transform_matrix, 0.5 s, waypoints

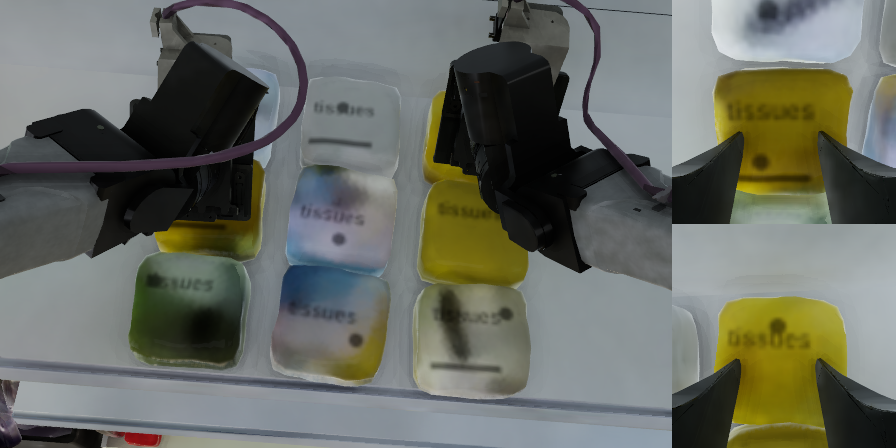R 398 -161 76, 81 -8 -57, -10 -100 0, 55. L 321 117 73, 59 -2 -81, -3 -100 0, 55. Camera 18 9 705, 39 -3 -92, 2 -100 4
right matrix: 0.571 -0.100 0.815 0.398 -0.059 -0.995 -0.080 -0.161 0.819 -0.002 -0.574 0.076; gripper: 0.055
left matrix: 0.810 -0.032 0.586 0.321 -0.027 -0.999 -0.017 0.117 0.586 -0.002 -0.810 0.073; gripper: 0.055

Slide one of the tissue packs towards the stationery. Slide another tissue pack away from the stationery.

right matrix: 0.604 -0.095 0.791 0.393 -0.046 -0.995 -0.085 -0.201 0.796 0.015 -0.605 0.055; gripper: 0.056
left matrix: 0.829 -0.032 0.558 0.305 -0.030 -0.999 -0.014 0.156 0.558 -0.005 -0.830 0.054; gripper: 0.056
